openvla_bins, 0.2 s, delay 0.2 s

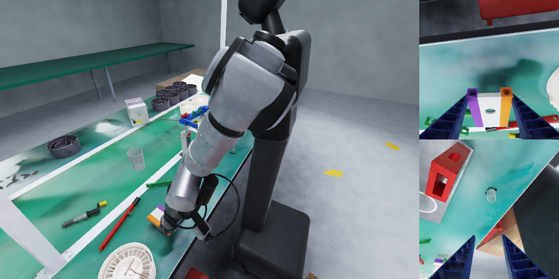R 125 -47 966, -3 97 22, 100 4 -5, 41. L -122 292 635, -21 72 66, -57 46 -68, 64. Camera 644, 0 -83 -56

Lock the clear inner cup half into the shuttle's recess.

129 136 134 132 128 125 104 128 128 128 128 128 128 56
